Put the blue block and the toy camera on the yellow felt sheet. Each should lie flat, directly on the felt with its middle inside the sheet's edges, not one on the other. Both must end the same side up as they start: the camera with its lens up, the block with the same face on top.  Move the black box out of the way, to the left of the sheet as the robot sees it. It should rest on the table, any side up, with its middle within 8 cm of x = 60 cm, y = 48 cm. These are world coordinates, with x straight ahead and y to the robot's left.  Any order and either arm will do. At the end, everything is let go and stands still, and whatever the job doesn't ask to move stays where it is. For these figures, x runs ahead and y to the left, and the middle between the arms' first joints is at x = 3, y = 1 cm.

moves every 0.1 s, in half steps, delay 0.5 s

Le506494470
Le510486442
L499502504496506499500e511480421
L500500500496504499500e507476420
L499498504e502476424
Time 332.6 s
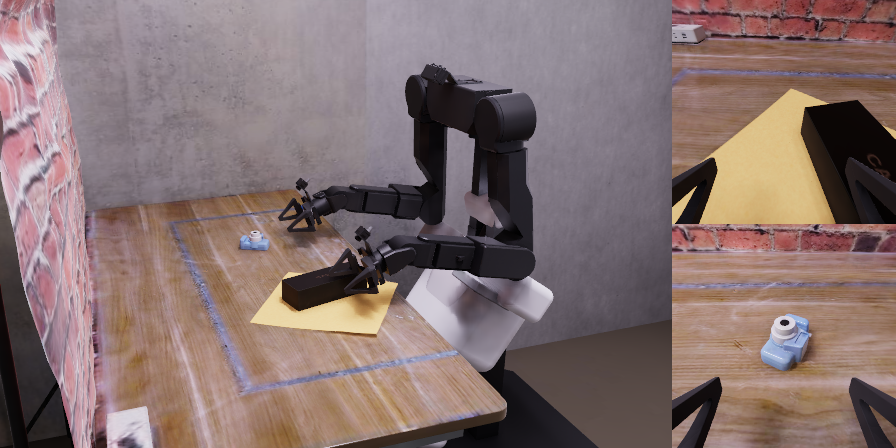C520 R461684748412537470468500595099e571681797 L499681637411533467465498594099e616681669

L494492504496506499500e495472424
L494492504e492468416
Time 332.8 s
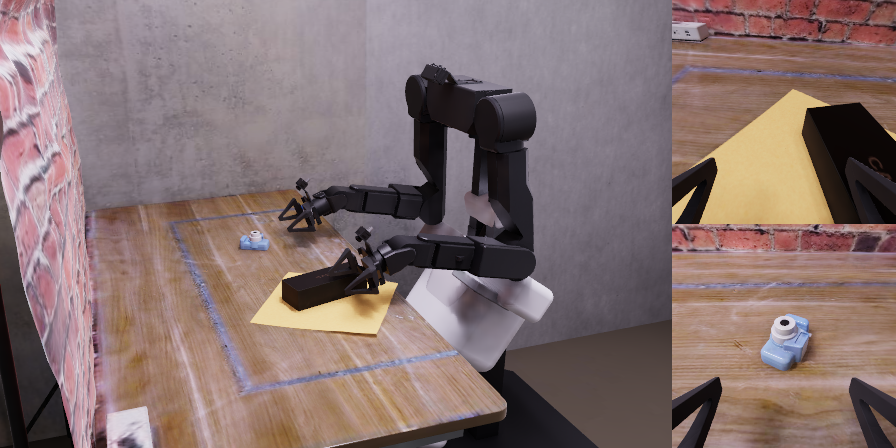C520 R461684748412537470468500595099e571681797 L499681637412533466463496593099e616680666

Le493468425
L504504501
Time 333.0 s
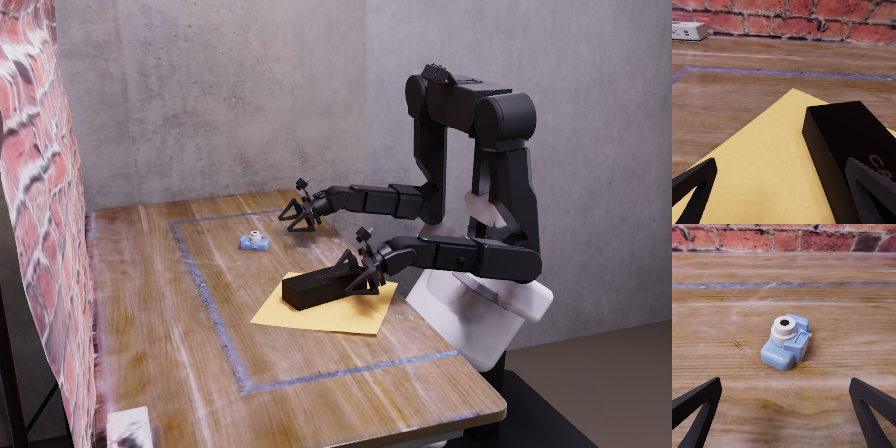C520 R461684748412537470468500595099e571681797 L500682637412533466463497593099e618679659

L504506501
L503504499
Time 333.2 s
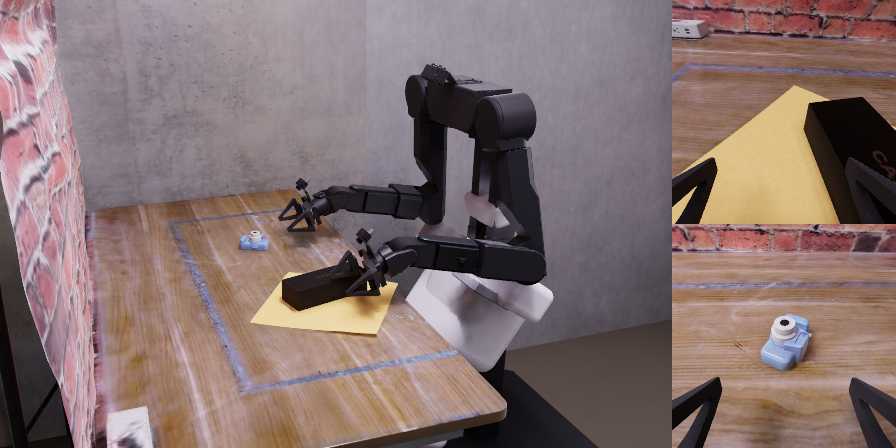C520 R461684748412537470468500595099e571681797 L500682637412534467464497593099e618677653

L503502497
L502500494
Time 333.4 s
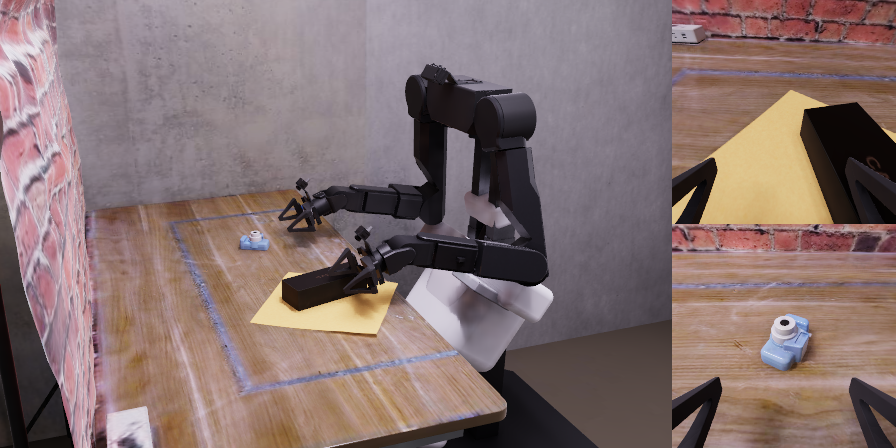C520 R461684748412537470468500595099e571681797 L499681637411533468465498594099e617675648

hold
hold
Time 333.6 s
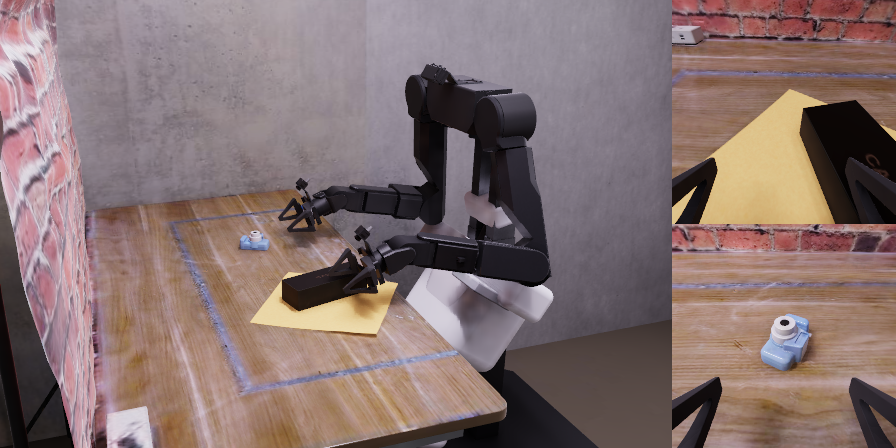C520 R461684748412537470468500595099e571681797 L499681638411533468466498594099e617673645

hold
hold
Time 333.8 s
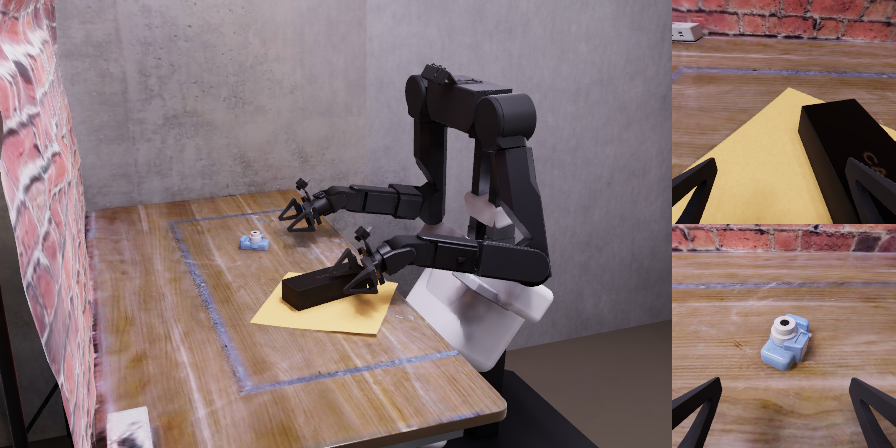C520 R461684748412537470468500595099e571681797 L499681638411534468466498594099e617673644

hold
hold
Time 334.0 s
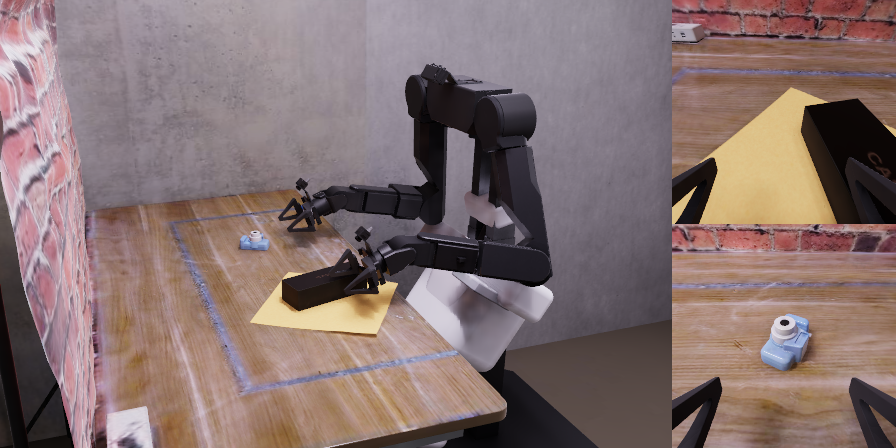C520 R461684748412537470468500595099e571681797 L499681637411534468465498594099e617672643

hold
R505494523502504494478 L500486500
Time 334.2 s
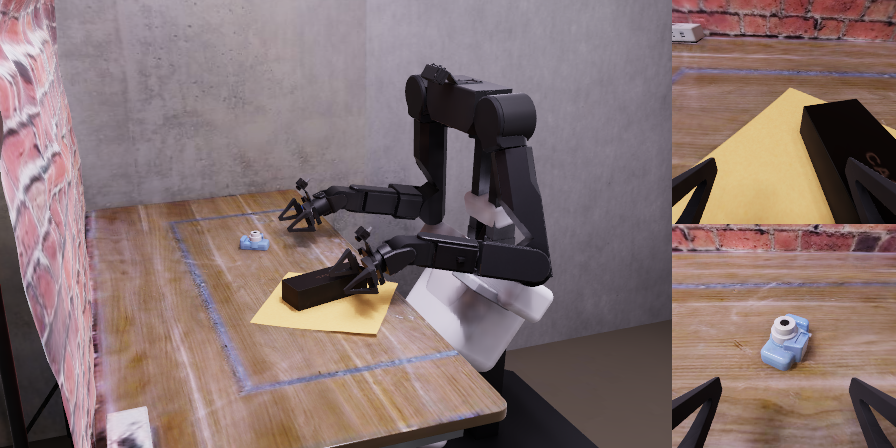C520 R461684748412537470468500595099e571681797 L499681638411534468465498594099e617672643

R509488546503506491478 L500470500
R510476567503510492472 L499464510501498498500
R512478585506512489486 L497468516499496496500
R515484584506510489492 L496476524502496494500
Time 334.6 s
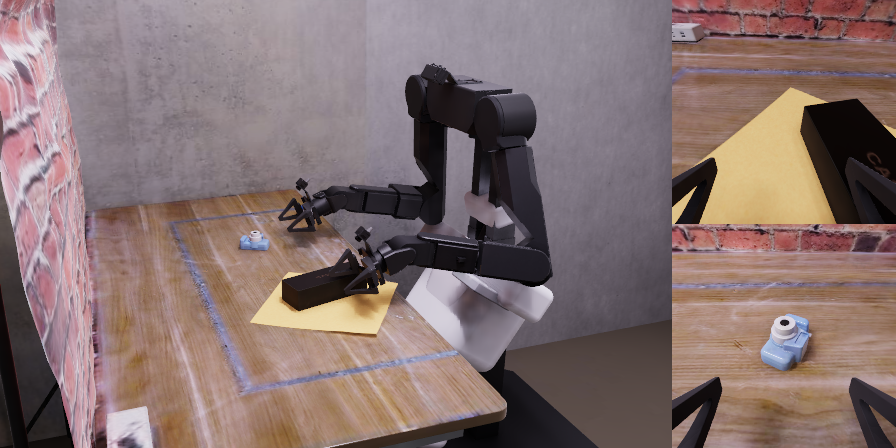C520 R461684748412537470468500595099e571681797 L499681637411534468465498594099e617672643

R513482581505510491500 L494488534505494491500
R517488584506512489500 L493494544508494490500
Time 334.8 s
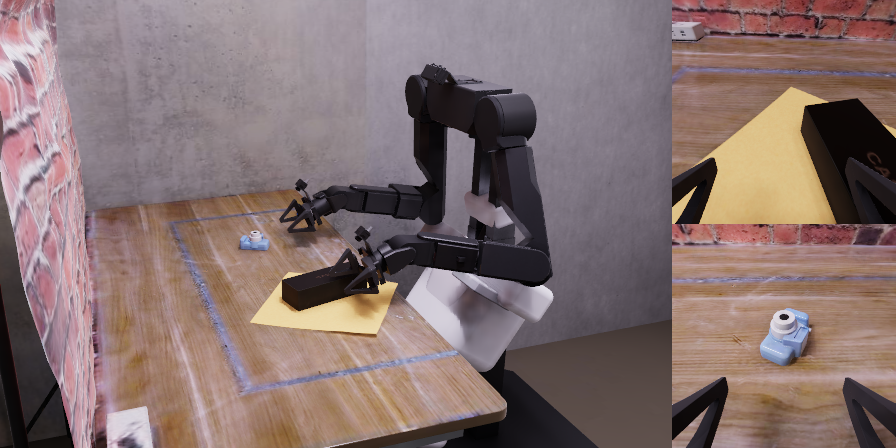C520 R461684749413541471469501595082e571681797 L499680637412535468465498594099e617672642

R517490584507512487500 L489498554510494489500
R511490557505506493500 L492496533506496496500
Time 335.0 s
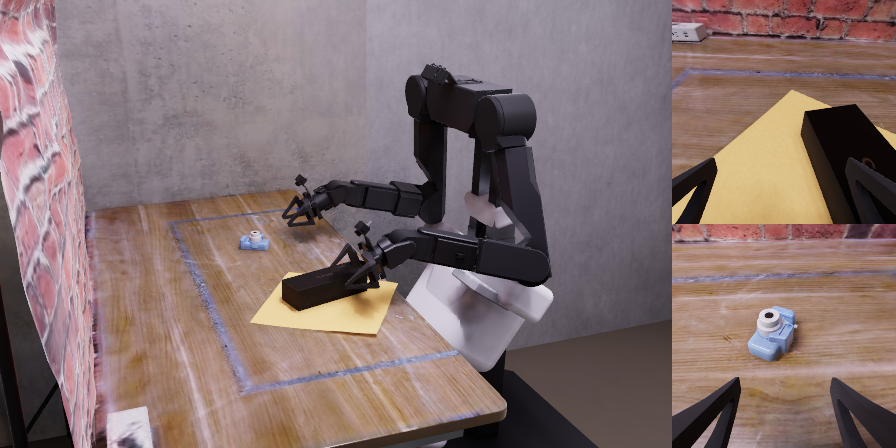C520 R462683755414545474472501596065e572680799 L500677637413536467464499593099e616672642

R510488557504506495500 L490496535508496496500
R516494567502510488500 L496504535508494488500
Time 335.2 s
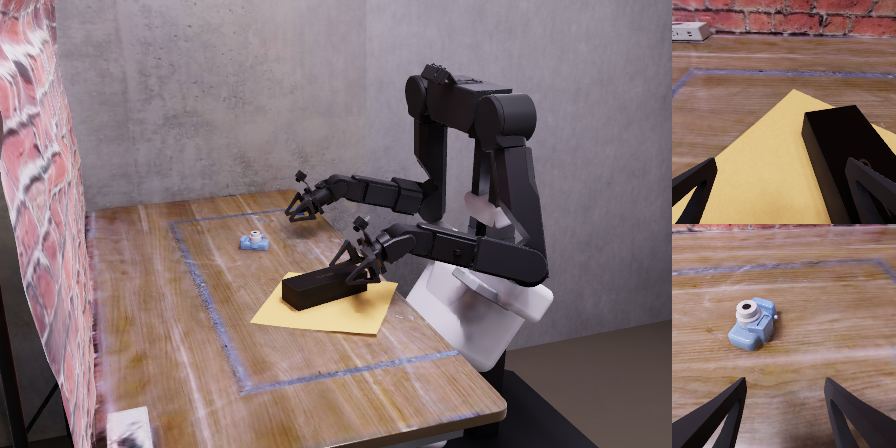C520 R463682762416549478475501597060e573680802 L500676638415540464462501592099e614672642

R518496587507512487500 L490500547510494489500
R511490559506508494500 L490496535506496496500
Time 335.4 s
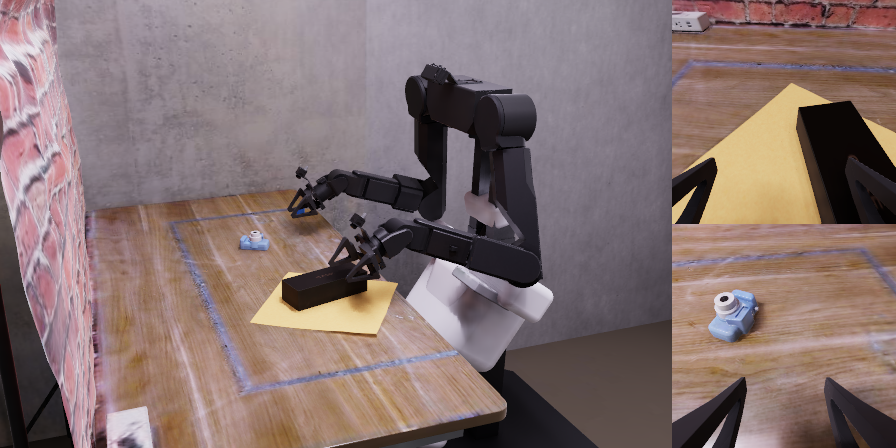C520 R465682769418554482479501598060e574679806 L500676642418545463459501591099e611674644

R512492555505506493500 L490500533506496496500
R516494563502508488500 L497504533508492490500
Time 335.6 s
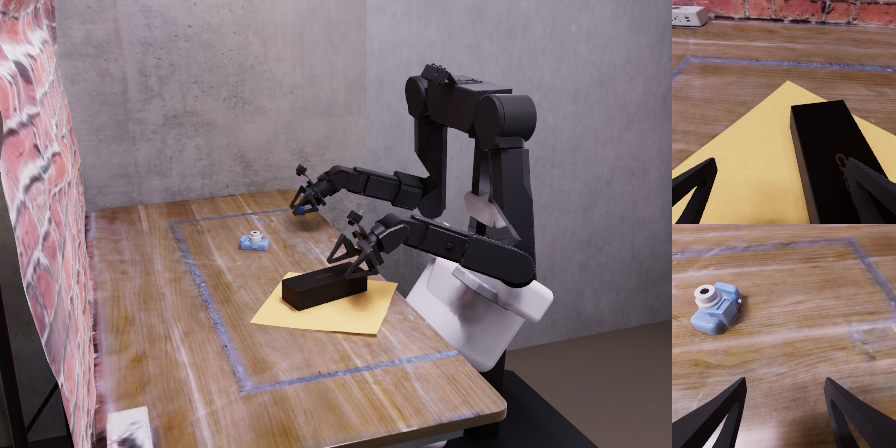C520 R466682774419557484481501598060e575678808 L499676644420547462458501591099e608675646

R517494589505512487500 L490504545511492487500
R508490560504508495500 L490502535506496494500
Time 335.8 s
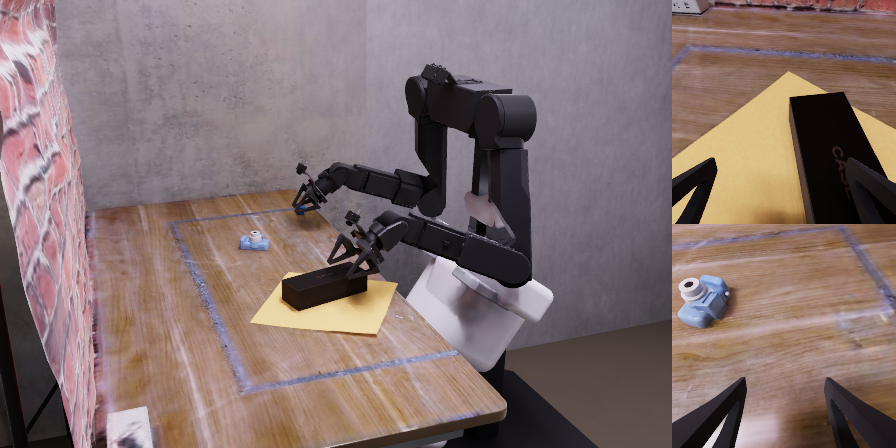C520 R468682781422561487485502599060e576677811 L499676646424552462455501590099e606676648

R510494555505506493500 L490506528506498494500
R516500563503508486500 L497514527508494488500
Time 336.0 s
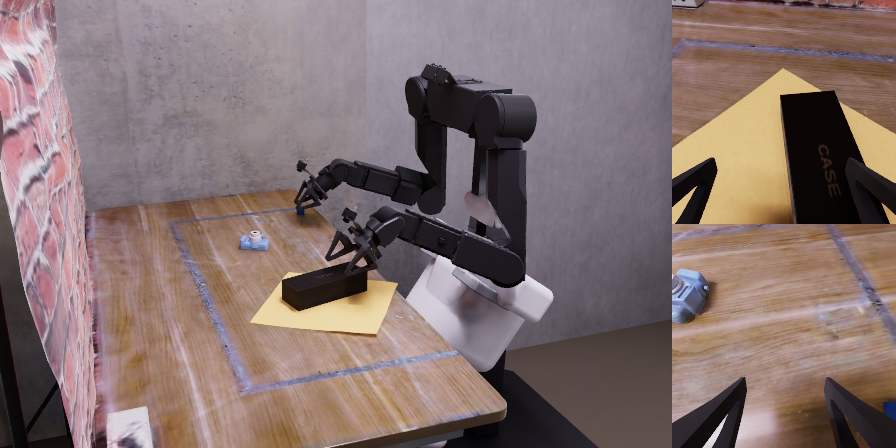C520 R469682786424564489487501599060e577675814 L499676649425554461454500589099e603677650

R515498582505510487500 L492508533508494490500
R509498558505508493500 L489504530506498496500
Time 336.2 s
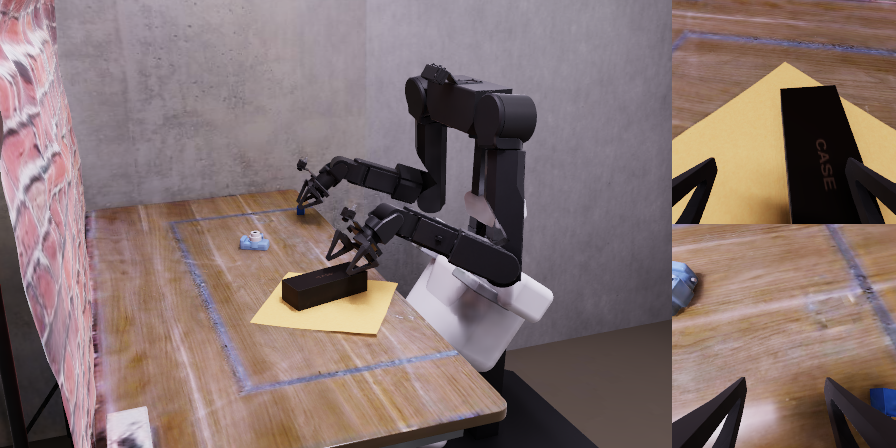C520 R470682792427568492490502599060e577674816 L499676651429558460451501587099e601678653

R508508548503506492500 L494508523504496495500
R510514544501506490500 L496512518505494493500
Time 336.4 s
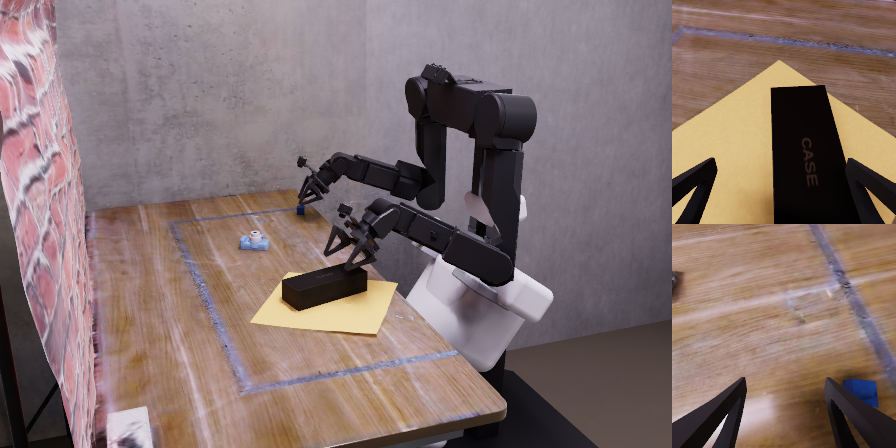C520 R471682797429570494493501600060e578673819 L498675654430560461451500587099e598678655

R507512551504508489500 L491510524506498494500
R505508544503506491500 L493508521504498495500
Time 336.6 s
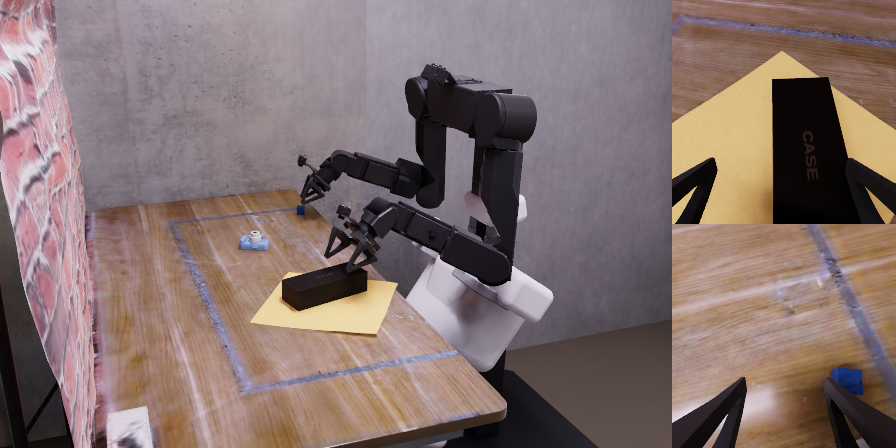C520 R473682802432573495495502600060e578671822 L499676655434563460449500586099e596679656

R505508534502504494500 L495506515504498495500e491508537
R504510531502504494500 L494510517504498495500e492508542
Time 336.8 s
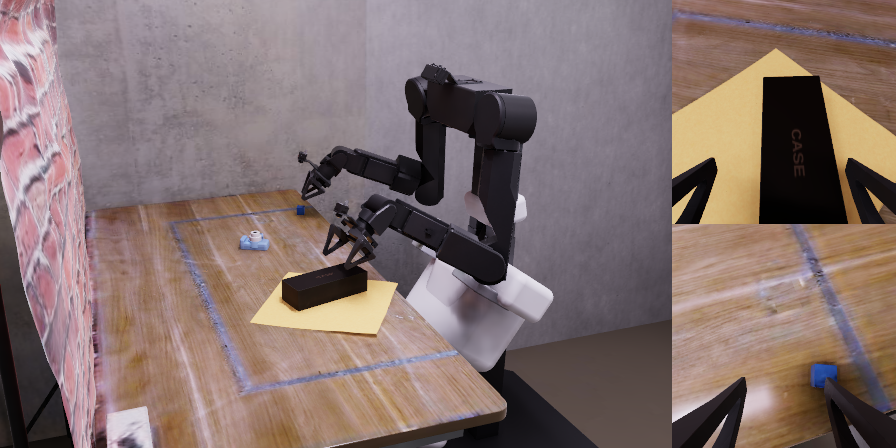C520 R473681807433574497497501600060e579670824 L498676657435564460448500585099e594679658

R503514527502504494500e500484523 L496512511505494498500
R499514525502504494500e498484525 L498518506504496495500
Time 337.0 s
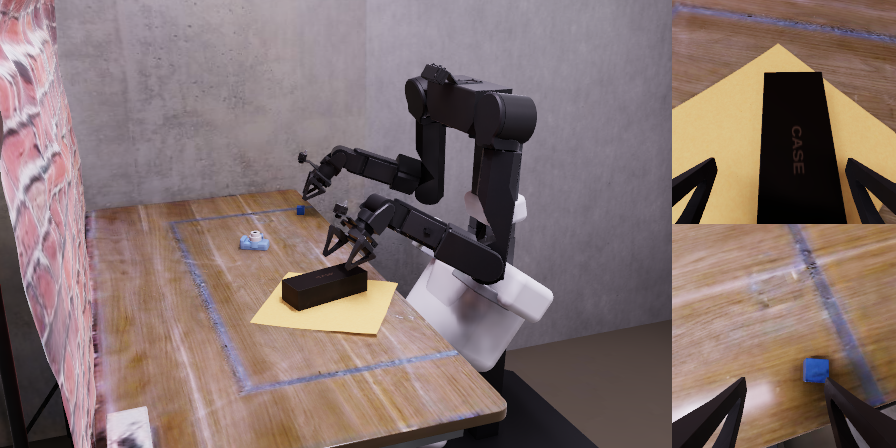C520 R474682810435576499499501600060e579669825 L498676658436566460447500585099e593679660

R500516523504500495500 L499520504505496493500
R501518515500500494500 L498516506504496495500
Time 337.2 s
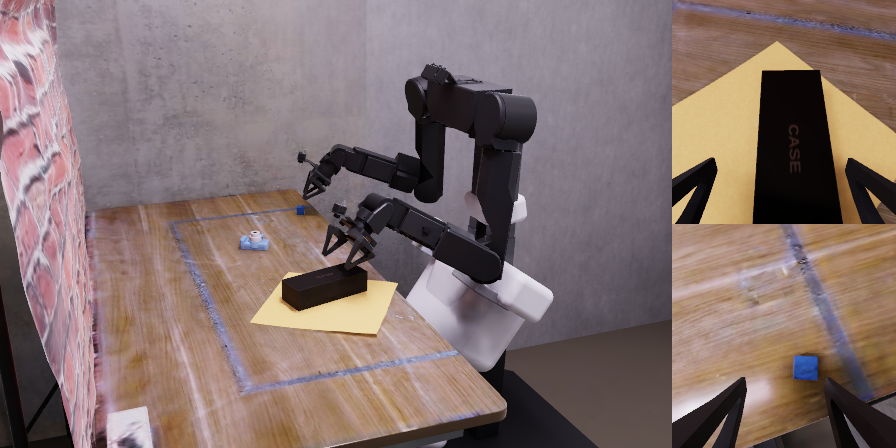C520 R474682813437577500500501600060e579668827 L498676659437567460447501585099e592679661

R504518512500500494500 L495510507503496497500
R502510511 L496506505
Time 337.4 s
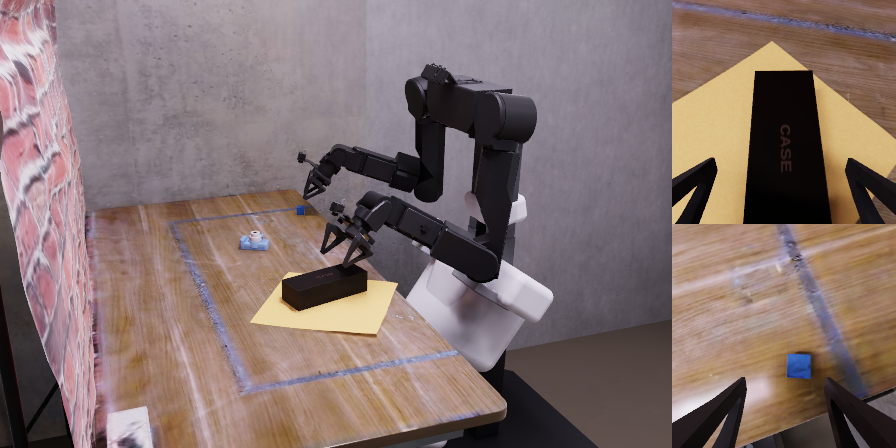C520 R474683815437578500502501600060e579668828 L497676661437567461447500585099e591680664

R503508510 L497504503
R503506510 L499506504
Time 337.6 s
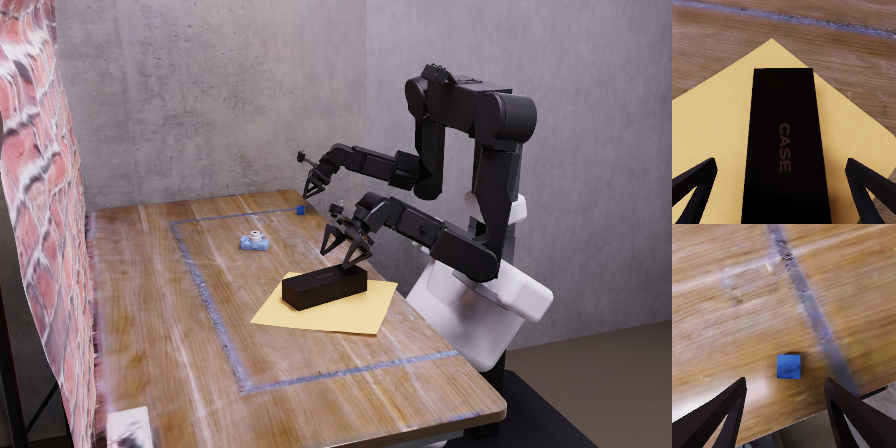C520 R474683817438578502503500600060e579667829 L496677661438568461446500584099e591680664

R503506510 L499504502
R502504507 L499504504
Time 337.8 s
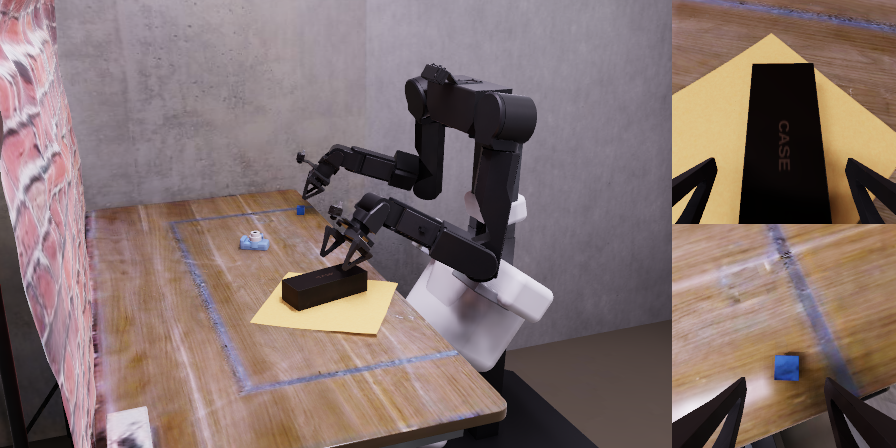C520 R474684817439579501503501600060e578666830 L496678661439569461446500584099e591680665

hold
hold
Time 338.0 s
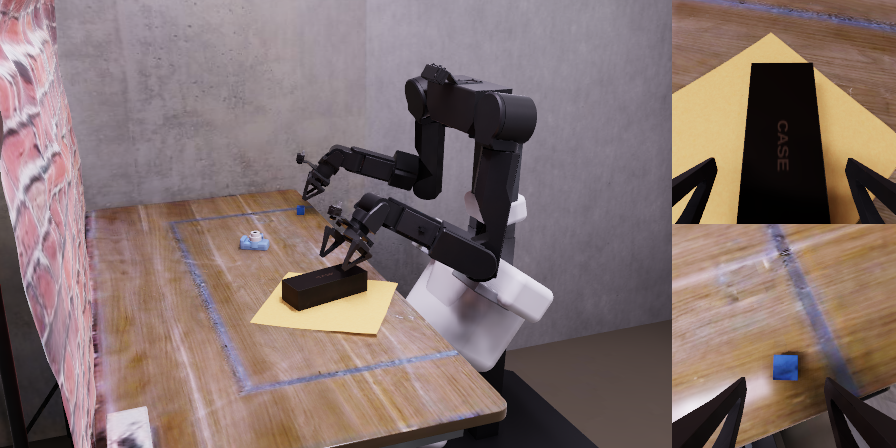C520 R474685818439579501503501600060e578666830 L496678661440570461446500584099e591680665

hold
hold
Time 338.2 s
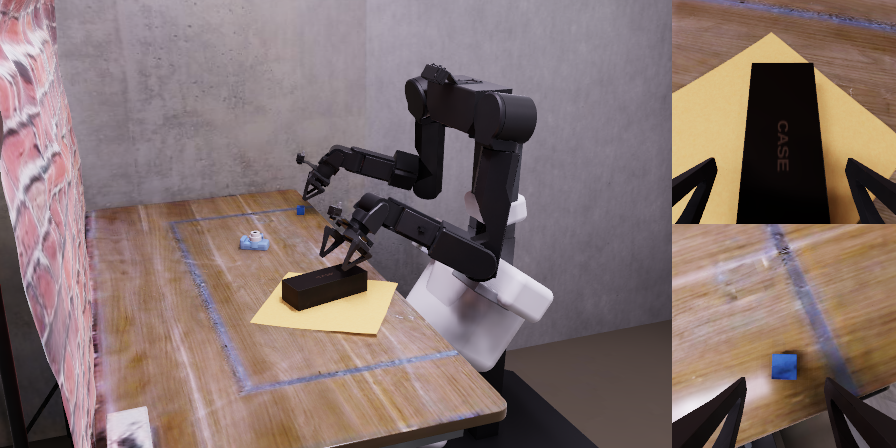C520 R474685818440580501503501600060e578666830 L496678662440570461446500584099e591680665

hold
R495512496500502500500 L497514497
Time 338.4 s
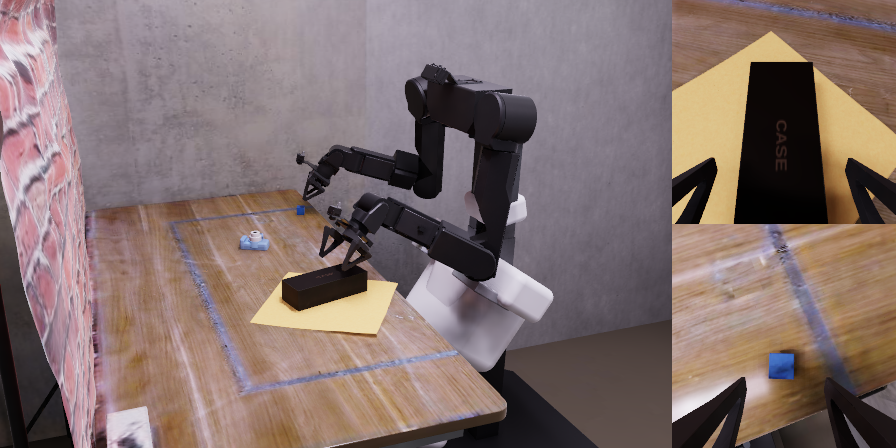C520 R474685819440580502503500600060e578666831 L496679662440570461445500584099e590680666

R493526491500504500500 L494528492
R487540489 L491542488
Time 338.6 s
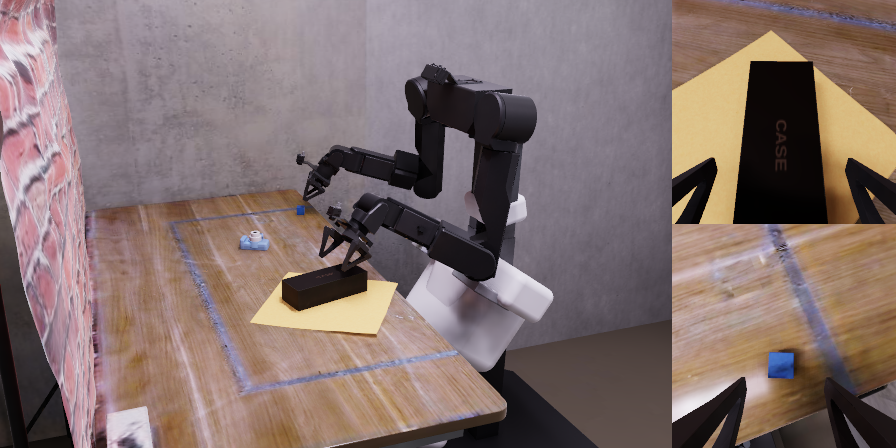C520 R474685819440580502503500600060e579666831 L496679662440570461445500584099e590680666

R481546487 L492548482
R479542486 L493546483
R482538485 L493542483
R486528485 L496530488
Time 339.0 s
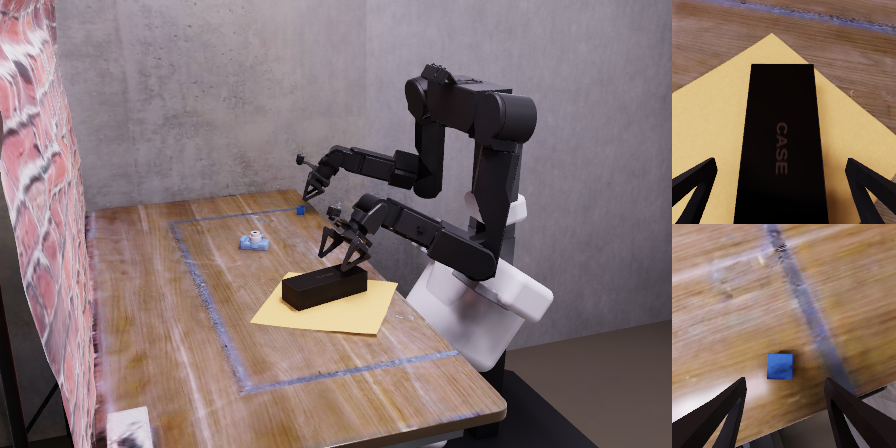C520 R474686819440580503504499600060e578666831 L495679661440569460445500583099e590680666

R491522484 L498522489
R493512483 L499510491
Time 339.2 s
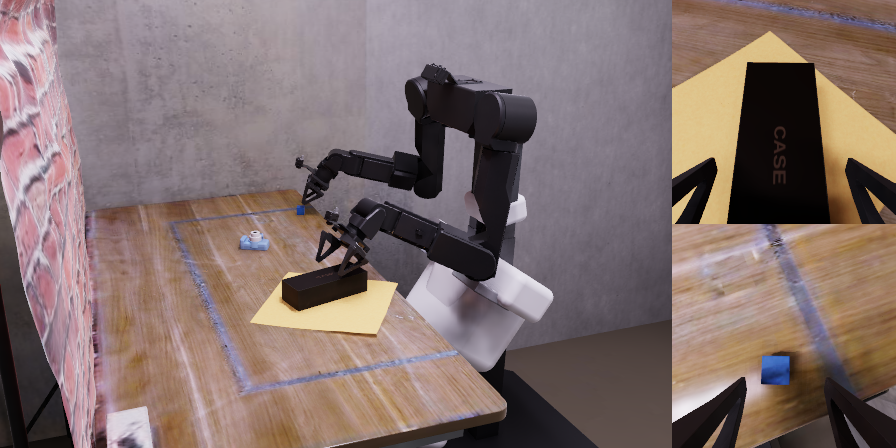C520 R473690820440580504504498600060e578666831 L493683660439569461445499584099e590680666

R493506483 L501506492
R493504483497502501475 L500502494500500500492
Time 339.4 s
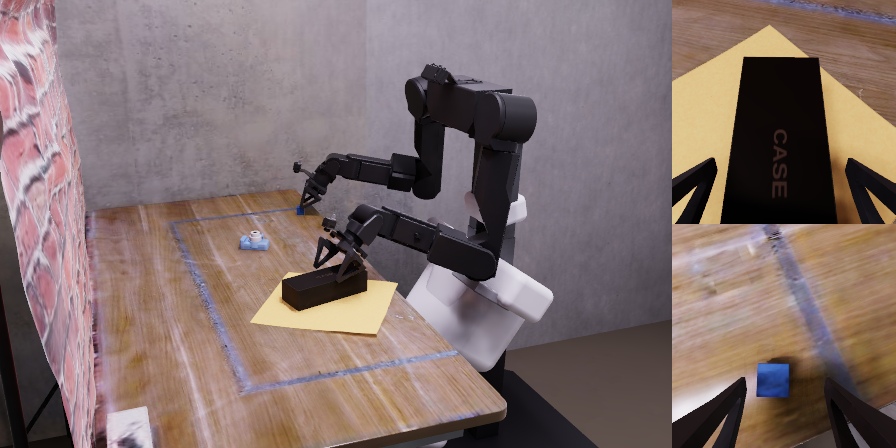C520 R471693820440580504504498600060e577666830 L492686659440569461445499583099e591680666

R493502483497502501475 L500502494500500500492
R495502479495500502486 L500502494500500500495
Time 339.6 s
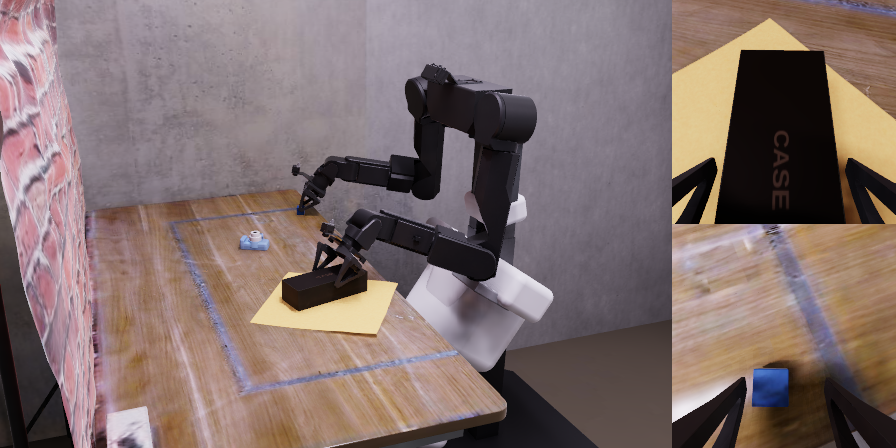C520 R470695821441580504505498600060e576667830 L492689659440570461445499583099e591680666

R494502481 L500500494
R496502486 L500500494
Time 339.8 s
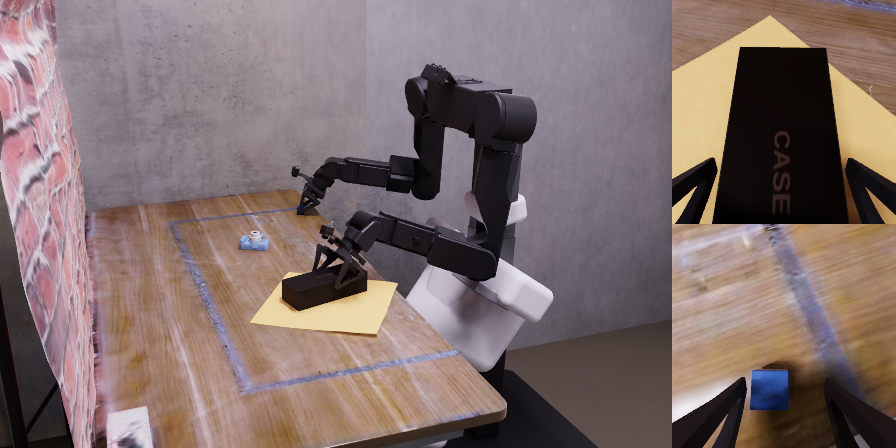C520 R470696821441581504505498600060e576667830 L492690659441570461445500583099e591680666

R496500492 L502500494
L502500494
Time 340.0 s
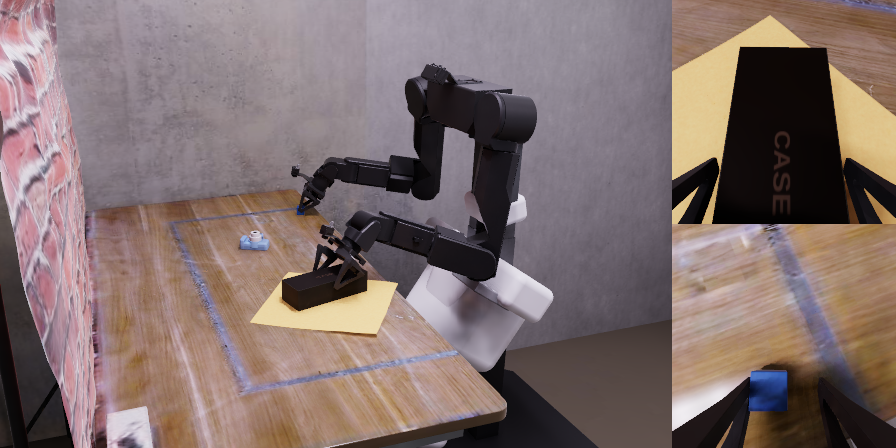C520 R470696821441580505505497600042e576667829 L491690659441570461444500583094e591680666

L501500496
R501500498500500500464 L501500498500502500460
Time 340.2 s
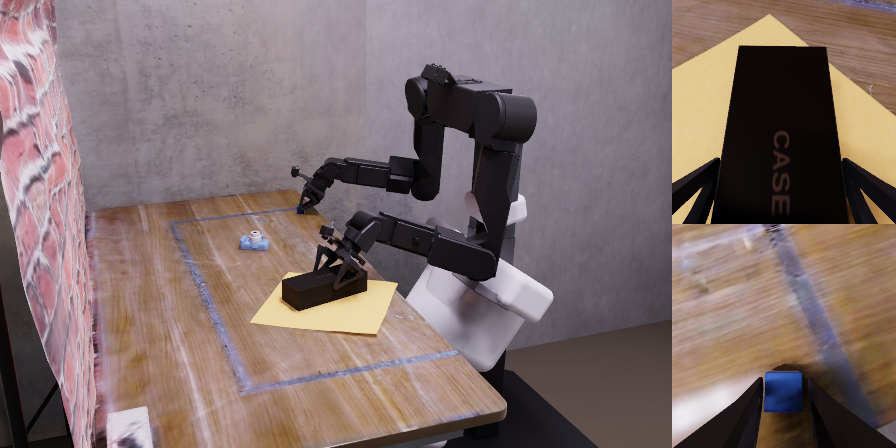C520 R470696820440580504505499600034e576667829 L491690659441570461445499583091e591680666

R500500500500500500464 L500500500500502500460
R500498500500500500476 L501498498500500500460
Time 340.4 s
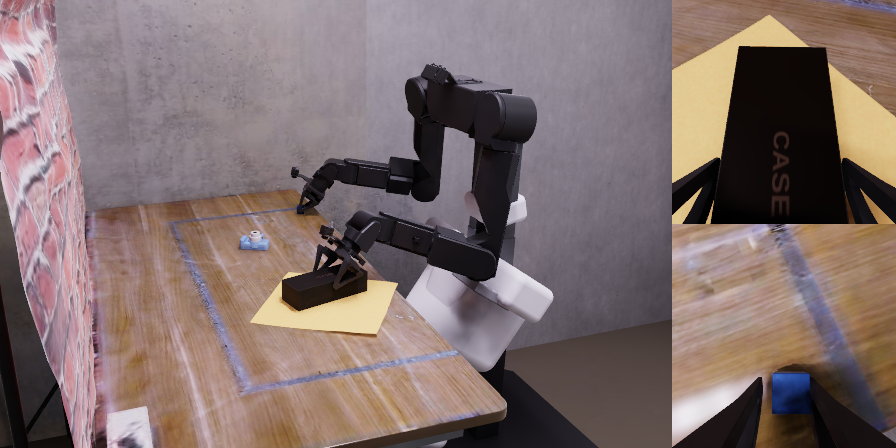C520 R470697819440580504505499600035e575668828 L491690659440570461445499583091e591680666

R500500500500500500476 L500498500500500500460
R500498500500500500476 L500498500499500502460
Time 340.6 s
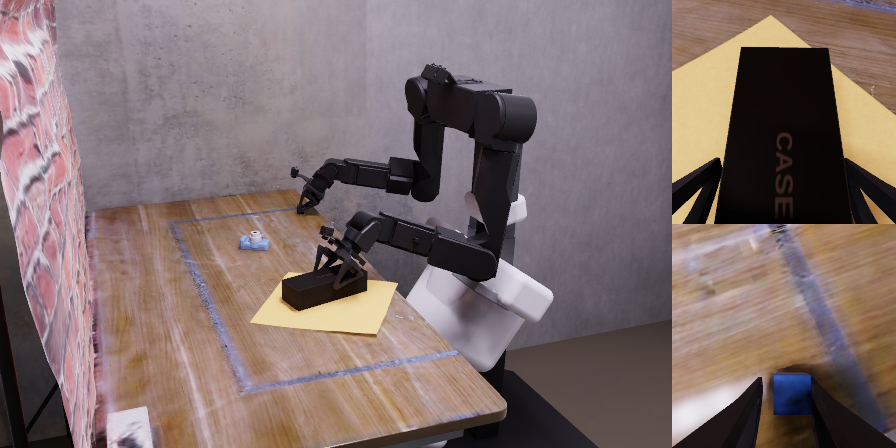C520 R469697819440580503505500600035e575668828 L491690658441570461445500583091e591680666

R500490500 L500488500
R498478499 L502480501
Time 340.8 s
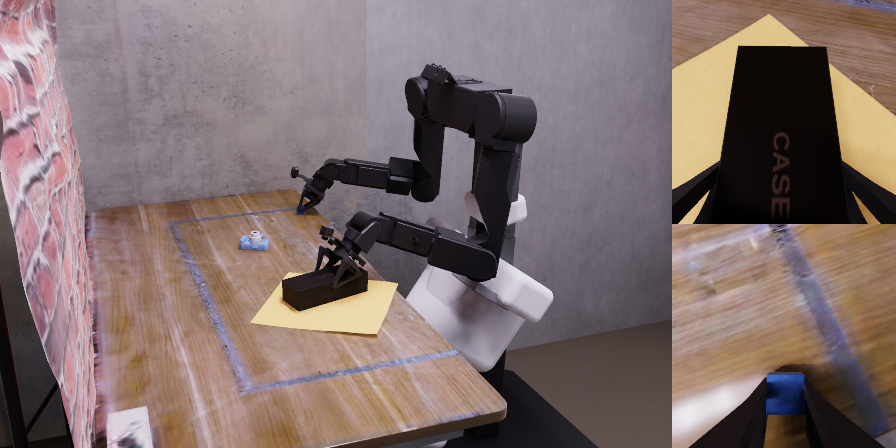C520 R469697818440580503505500600024e575668828 L491690658441570461445499583079e591680666

R498464499 L500466500
R497450503 L496454499
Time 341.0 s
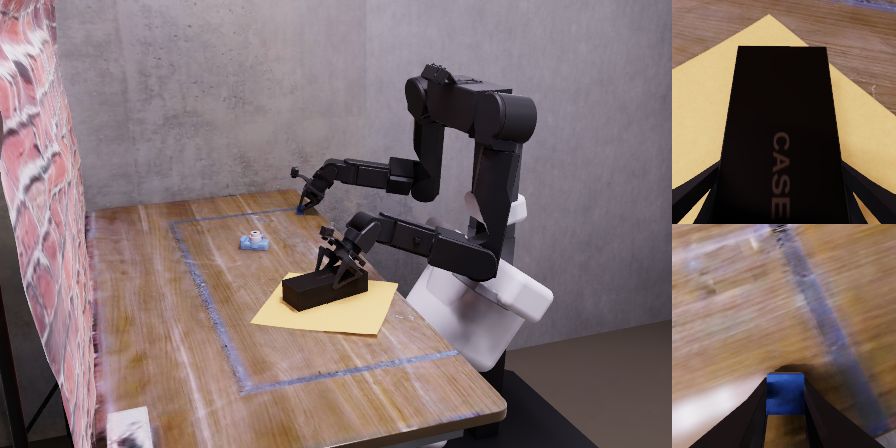C520 R469697818440580503505500600024e575668828 L491690658441570461445499583079e591680665

R493446502502498505490 L492450499
R491448507504500508490 L493454502
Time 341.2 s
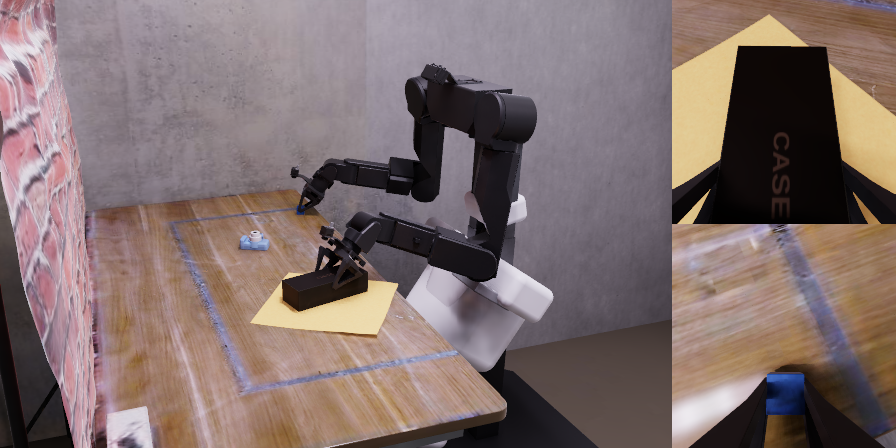C520 R469697818440580503505500600024e575668828 L491690658441570461445499583079e591680665

R490458511504500508490 L497472503
R491466514504500506490 L497482501
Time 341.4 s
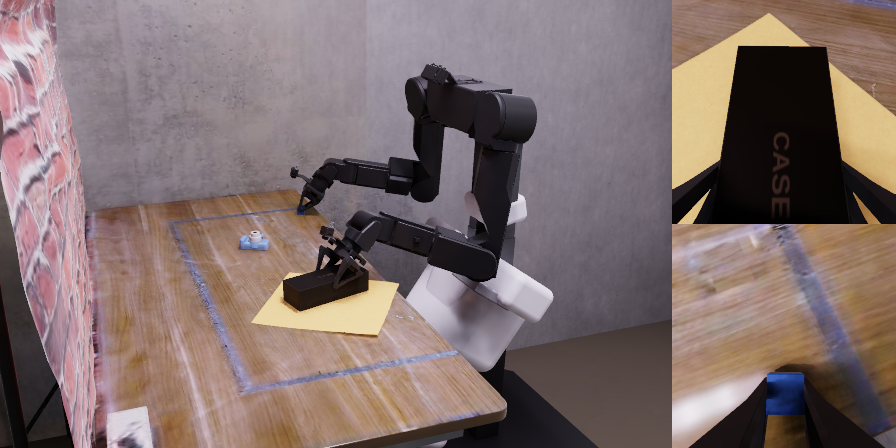C520 R470696818442581503505500600024e575668827 L492690658442572462445500583079e590680665

R493474514504500506490 L497490501
R491474514504500506490 L497490501
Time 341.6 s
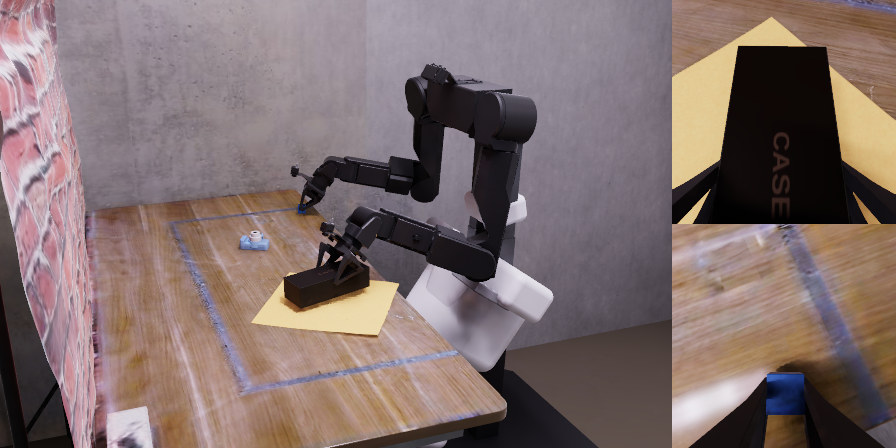C520 R471694817443582502505501600024e575668827 L492686658442572461444500583079e589680665

R493476514 L497490503
R493476514 L497490503
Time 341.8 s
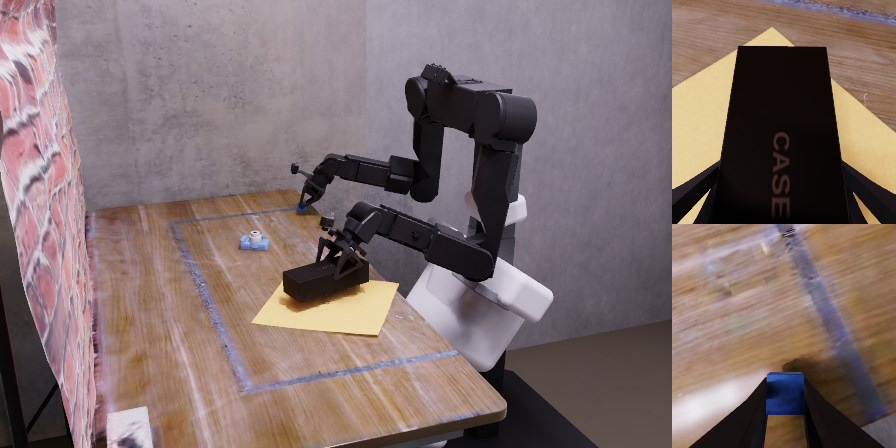C520 R471692816442582502505501600024e575668827 L492683658442571461444499583079e588680664

R494480511 L497492501
R499490504 L497494501
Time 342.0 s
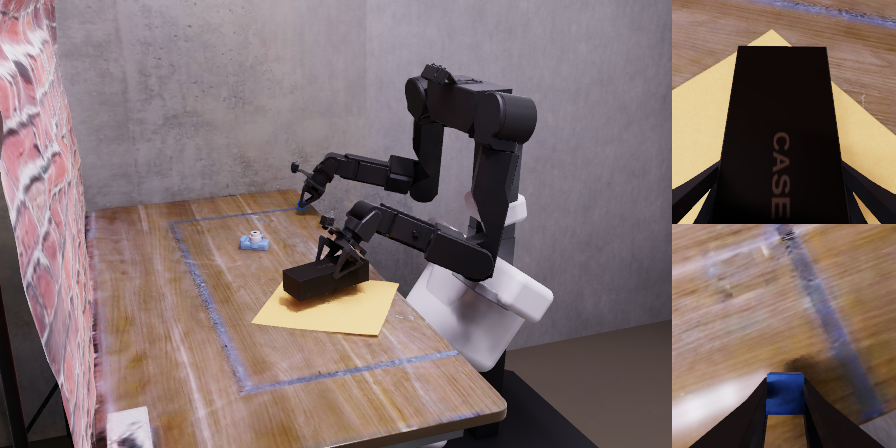C520 R471692816442582502505501600024e574668827 L492683658441571461444499583079e588680664

L499496502
hold
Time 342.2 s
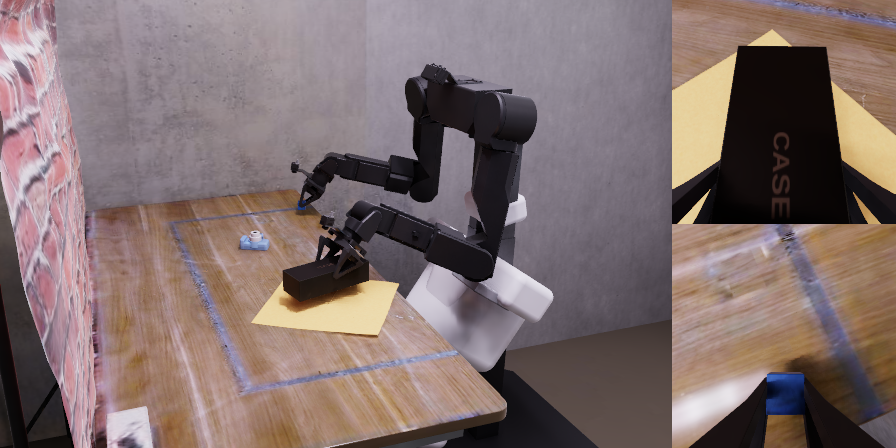C520 R470691816442581502505501600024e574668828 L492683657441571461444499583079e588680664

hold
hold
